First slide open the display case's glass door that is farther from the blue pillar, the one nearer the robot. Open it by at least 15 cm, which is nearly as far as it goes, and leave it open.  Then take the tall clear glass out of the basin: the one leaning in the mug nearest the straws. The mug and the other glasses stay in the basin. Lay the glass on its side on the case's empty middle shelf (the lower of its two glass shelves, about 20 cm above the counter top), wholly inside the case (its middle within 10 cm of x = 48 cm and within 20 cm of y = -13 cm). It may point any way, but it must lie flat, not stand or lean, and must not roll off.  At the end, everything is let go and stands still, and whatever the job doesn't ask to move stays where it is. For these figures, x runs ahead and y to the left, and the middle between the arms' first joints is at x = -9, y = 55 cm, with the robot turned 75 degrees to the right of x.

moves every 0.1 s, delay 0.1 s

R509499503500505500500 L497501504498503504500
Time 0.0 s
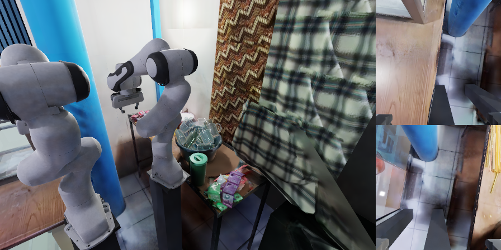C528 R405613514501600500573500569078e483527430 L328613439499600500574501567078e408528356

R518499505500511500500 L494503508497506508500
R530497508500516500494 L491505514495510513489
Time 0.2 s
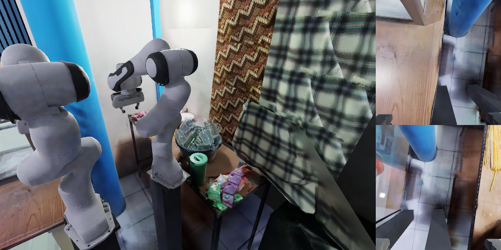C528 R409613516501600499578500563078e484528428 L327613441493600498577507564078e408528357

R534497509501519500494 L489507515494512515489
R538497510501521500493 L488506516493513517493
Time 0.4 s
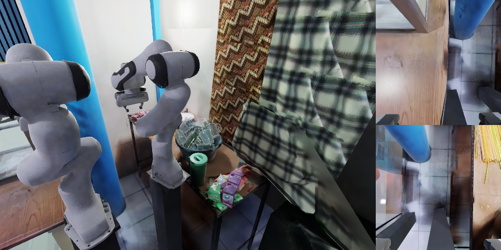C528 R414613517500600499584500554072e484529425 L326614443485599496580515558064e408527359

R539498510500521500500 L487507516493512517500
R539497511500521499500 L487506517493512518488
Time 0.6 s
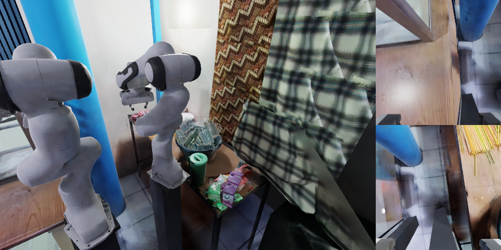C528 R424612519500600500593500536069e484531420 L323616448469595492583531546052e407526363

R539496512500522499500 L487507517493513518500
R538497511500522500493 L487506517493513518487
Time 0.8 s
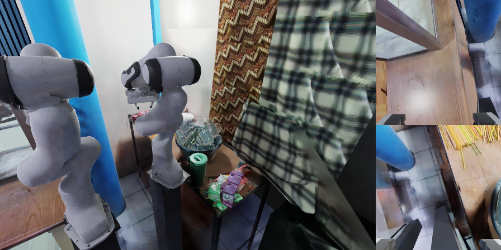C528 R432611522501600499598499520069e483532417 L321617451456589491582544536044e407525367

R539497510500522500493 L487506517493513517500
R539497510500521500494 L487506518493513517488
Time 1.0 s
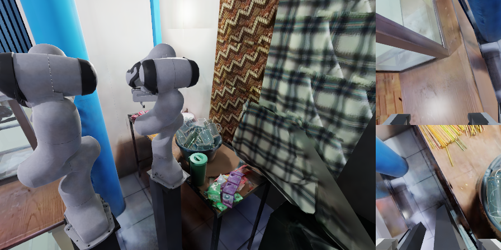C528 R438611524500600499600500507061e481533415 L319618454447584492580553528042e407524371

R539497511500521499500 L486505519493513518500
R539496511500522499500 L486506519493513518489
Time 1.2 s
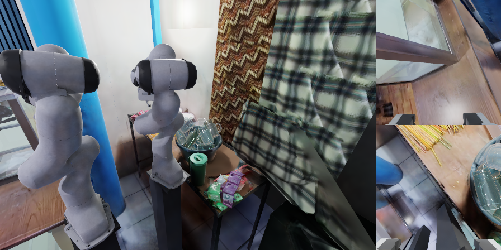C528 R448610526500600499599500487059e477533412 L316619459434574494573567514029e407524378

R538496511500522499500 L487506519494513518500
R538497512500522500493 L487506519494513517488
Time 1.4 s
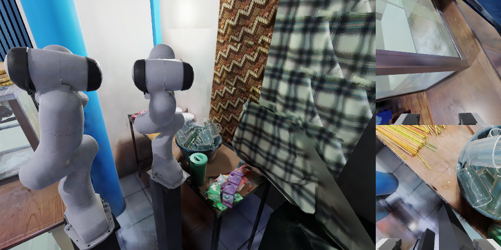C528 R455609528500600500597500474058e475533412 L314620461426567496567574506027e406524382

R538497513500522500493 L487505519494513517500
R538497513500521500500 L487505519494513517488
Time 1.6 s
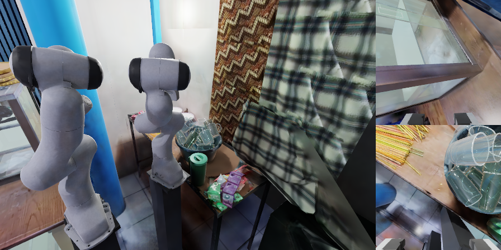C528 R465609530500600500589500454047e471532413 L311621466417555502555583493013e403523388

R538497513500521499500 L487505520494513518500
R539497513500522499495 L488506519494513517492
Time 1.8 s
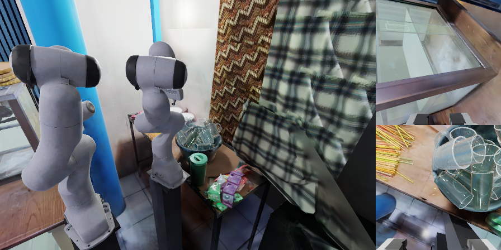C528 R473608533500600500580500440049e468530415 L309622470411544509542589484005e399523392

R539497513500522499495 L489506519494513516500
R537497512500521500492 L490505514495511513492
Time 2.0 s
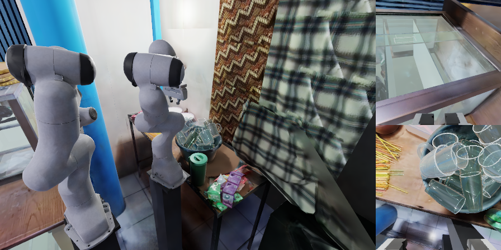C528 R481607535500600500569500428040e466529419 L307623474407534516530592476001e393522394

R536498512500520500500 L492504511497508511500
R529498510500516500500 L496501506499504505500
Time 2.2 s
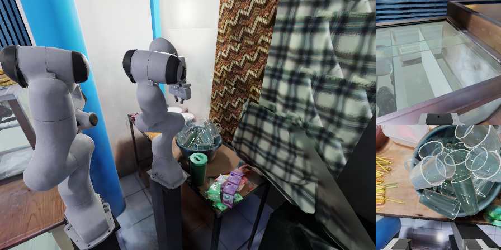C528 R487607536500600500560500420041e465527421 L305624476406528520522593472000e389522396

R524498508500513500500 L499500503
R511499504500507500500
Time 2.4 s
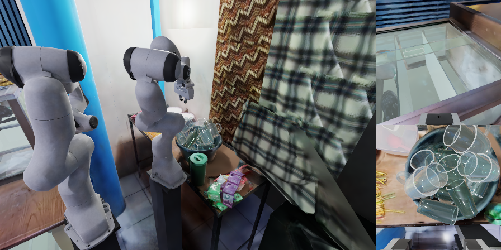C528 R493606538500600500551500414041e464526425 L305624477406526522519594472000e386522396

R504500502
hold
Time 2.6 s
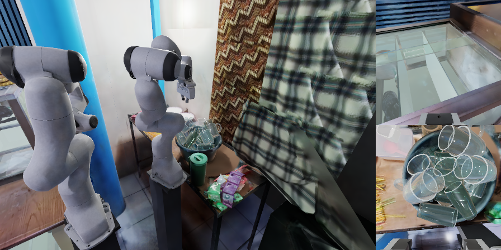C528 R494606539500600500547500412041e464526426 L305624477406526522519594472000e387522396

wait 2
R504505503500505502500 L486501503500498501500
R507509505499509504500 L472503506501496503500
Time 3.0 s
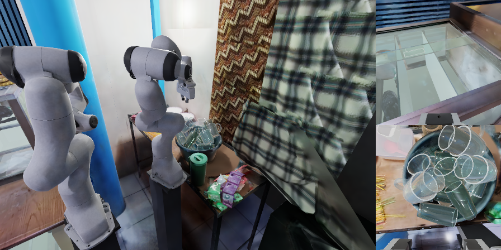C528 R495606539499600500546501411041e464525426 L304624477406525521519594472000e385522397

R510511506499511505500 L462505509501495503500
R510510507500511505500 L463506509501495502500
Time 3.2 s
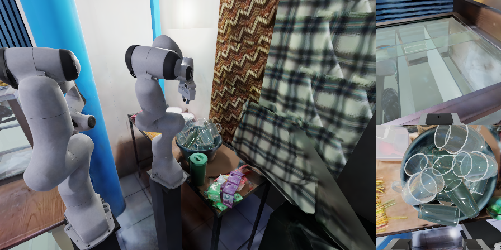C528 R496609540496600500539501408041e465525429 L298624478404523518518595473000e378523398

R509509506500510505500 L468502509501495503500
R510510505500511505500 L468502509501495503500
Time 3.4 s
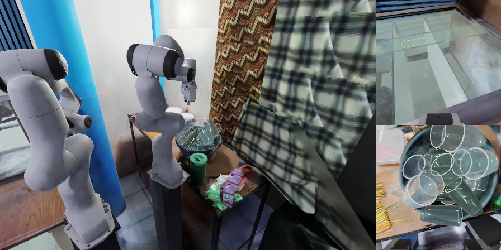C528 R499611541491600500530503405041e466523433 L289625480403521513517595475000e365525399

R510510506500511505500 L466504508501495503500
R509509506500510505500 L468503508501496503500
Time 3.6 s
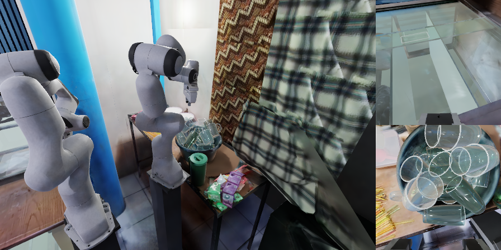C528 R500613542489599501523503403041e466523435 L283626481402520510517596476000e359527400

R510511507499512506500 L474503507501497503500
R512513508499515507500 L477502505501498502500
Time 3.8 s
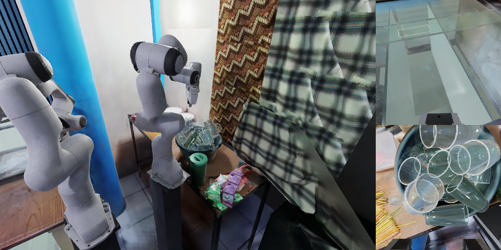C528 R502615543485599502515504401041e467522438 L277626482402518507516596478000e353530401

R514515508500516508500 L482501501
R514515508500516508500 L486500498
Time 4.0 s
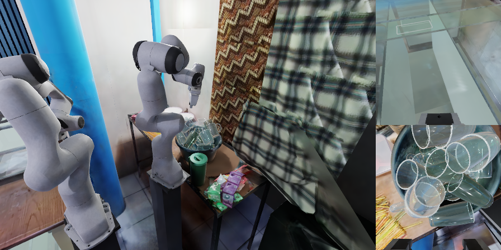C528 R506619545479598504500504400041e468522443 L271627483402517506515596478000e349532401

R513513509500516507500 L492500498
R514514509500516507500 L490500498
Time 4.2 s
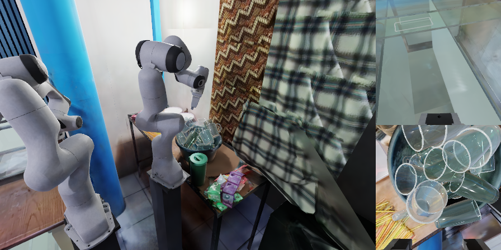C528 R508622546474596506488503401041e470521447 L271627483402517507515596478000e348532401

R514514509500516508500 L486500504
R514515508500515508500 L483500509
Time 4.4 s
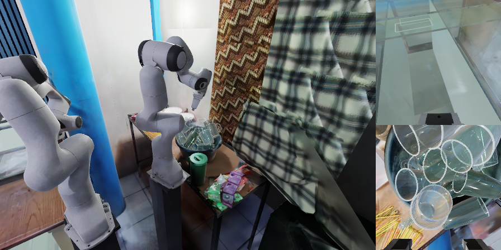C528 R511625547470595510475502403041e471521452 L270627484402517508515596478000e347533401

R513513509500514507500 L477500518
R511512508500513506500 L473501523
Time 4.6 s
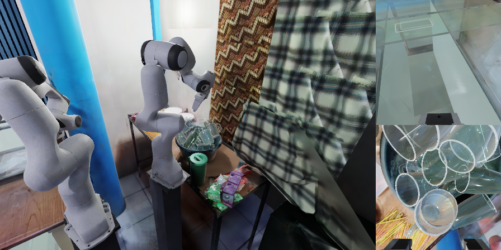C528 R514628549466593513465500406041e472521456 L267627488402517508515596478000e344535403

R508508506500510505500 L476501519
R507509505500509504500 L476501518
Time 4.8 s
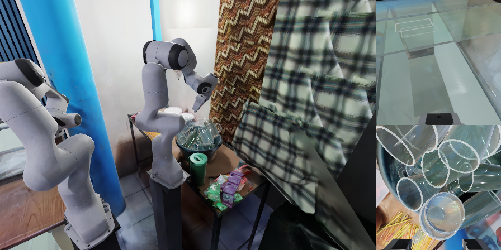C528 R516630550464592515459499409041e473521459 L264627493402517508515596479000e341538404

R507510506500510505500 L476501519
R508511506500509504500 L474501521
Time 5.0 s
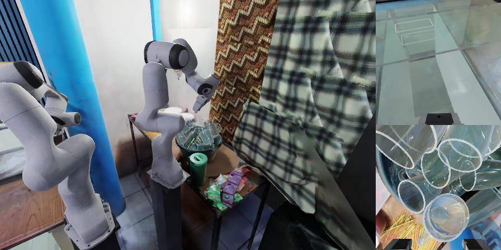C528 R517632551462591518451497413041e474522462 L260627499402517508515596479000e337542407

R503513506500506503500 L473501522
R498514506500503502500 L474501521
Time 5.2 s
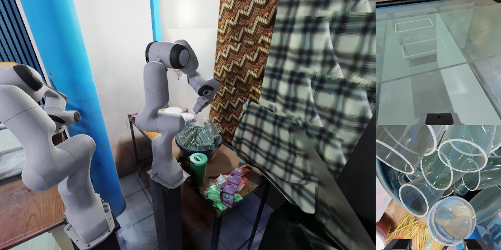C528 R518634552461590520447496416041e474522466 L256627504402517508515596479000e334546410

R496515505 L475501519
R499508503 L474501520
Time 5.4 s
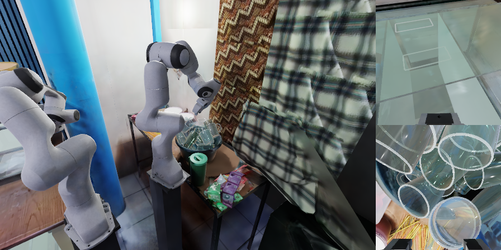C528 R517638553460590520446495416041e475523468 L253627510402517507515596479000e331549412

L475502518
R500497500 L476502517
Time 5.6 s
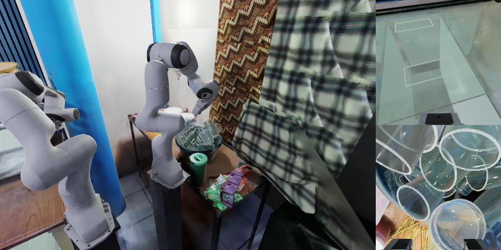C528 R517638553461590520446495416041e475523469 L250627514402517508515596479000e330552414

L482502508
L493502504
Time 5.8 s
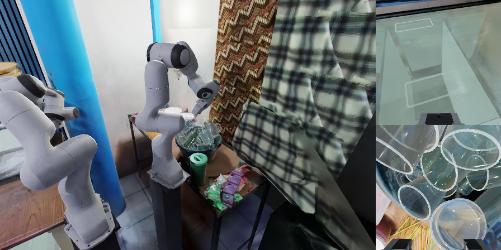C528 R517638553460590520446495416041e475523469 L247627519402517507515597479000e328556417

L500501503
L502501505
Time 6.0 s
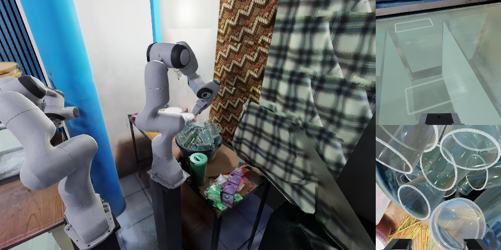C528 R517638553460590520446495416041e475523469 L247627519402517507515596478000e328557418

L505501507
L507501506
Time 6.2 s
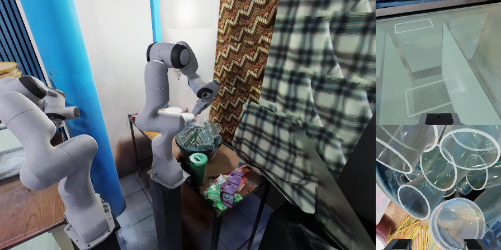C528 R517638553460589520446495416041e475523469 L247627520402517507515596478000e328557419

L507501505
L506500504
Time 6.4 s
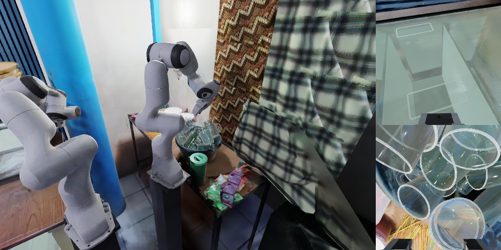C528 R517638553460589520446495416041e475523469 L249627521402517507515596478000e329557419

L506500504
L506500505
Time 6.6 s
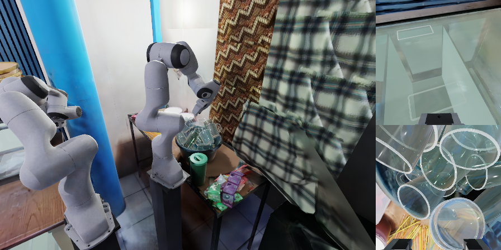C528 R517638553460589520446495416041e475523469 L250627522402517507515596478000e329557420

L504500503
L502500501
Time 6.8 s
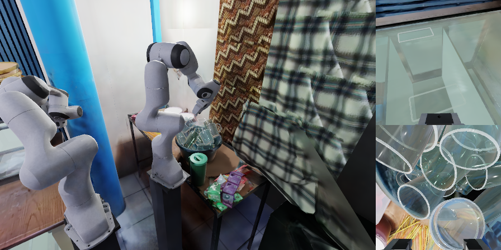C528 R517638553460589520446495416041e475523469 L251627523402517507515596478000e329557420

hold
hold
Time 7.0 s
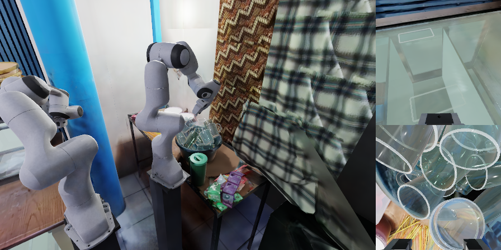C528 R517638553460589520446495416041e475523469 L251627523402517506515596478000e330557420

hold
R496510503500501500500 L512499492502498498500
R492520507 L523497482504497495500
R489527510 L538492470506496491500
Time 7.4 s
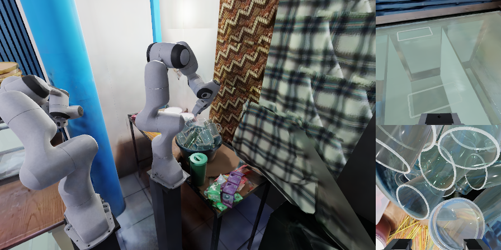C528 R516640553460589520445495416041e475523470 L254627521402519505518596481000e331555419

R490525510 L544490463508495489500
R493518507 L550490458509494487500
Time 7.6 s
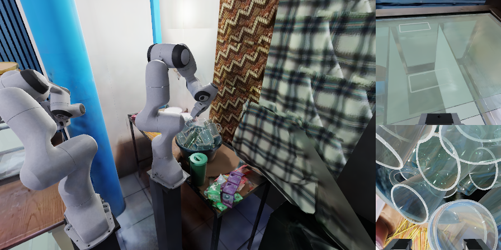C528 R513646556460590520445495416041e475525475 L264625512404528502528595488000e337545414

R494516505 L553491456510494487500
R494516505 L553490455510494486500
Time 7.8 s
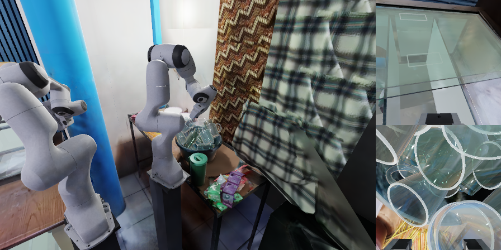C528 R512649556460589520445495416041e474525478 L275623504407537500537593497000e345537408

R493516506 L551490455510494486500
R497510504 L543491454510493486500
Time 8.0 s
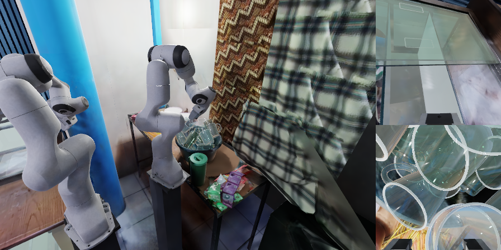C528 R511652557460589520445495416041e474526480 L283621497410544499544590503000e354530403

R500504503 L537491452510493486500
R501500502501501500492 L525492448511492484514
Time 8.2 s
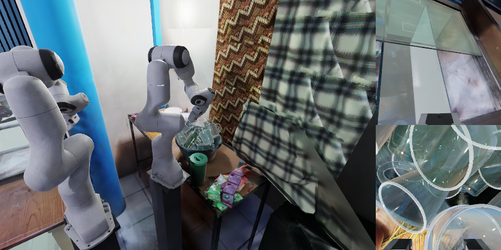C528 R511653557460590520445495416041e474527482 L293619485417556498555582515000e374524398

R500500501501500500492 L518492446512492483513
R500501501500500500483 L506493443513492482532
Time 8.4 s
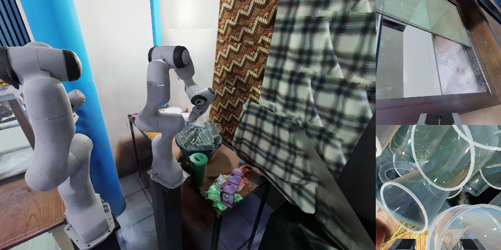C528 R511653558460589521445495416028e474527482 L297617474424565498563574525015e389522394

R500501500500500500483 L501495442513492481517
R500500501500500500484 L493495439514492481530
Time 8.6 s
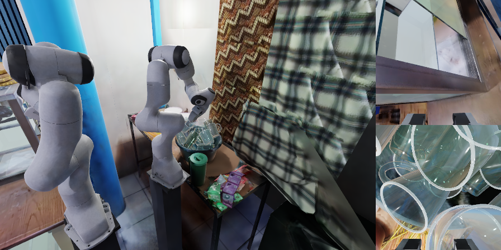C528 R511653558460589521445495417015e474527482 L297617465431572500568565534028e397522391

R500500501500500500494 L490495439514492481517
R500500501500500500492 L488495442514493481527
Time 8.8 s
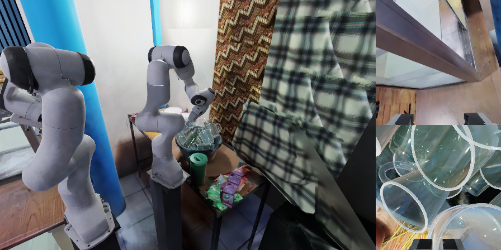C528 R511653558460589521445495417006e474527482 L294615452442581503573551545047e400522383

L489495447513494482515
L492495459510495486520
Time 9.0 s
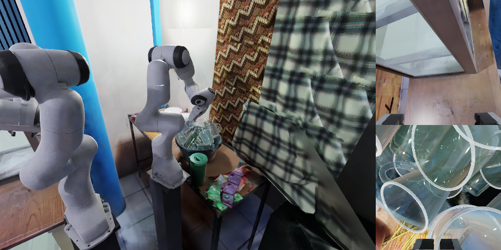C528 R511653558460589521445495417004e474527482 L290614437455589510577533555070e400523373

L494496467508496489509
L498499486504498494506
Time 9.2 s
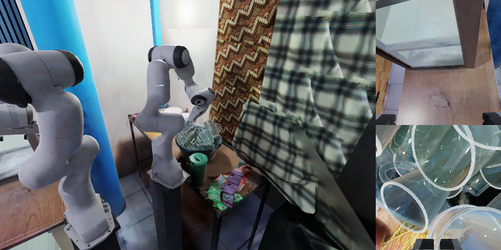C528 R511653558460589521445495417004e474527482 L289613429462591513577523560078e400523368

L500500496
L502500504
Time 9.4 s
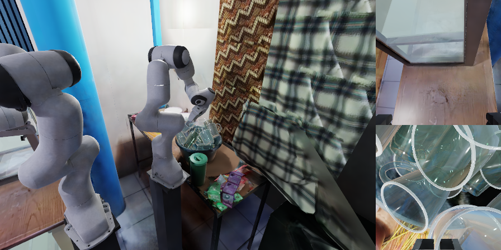C528 R511653558460589521445495417004e474527482 L289613428464592515577521560078e400523366

hold
hold
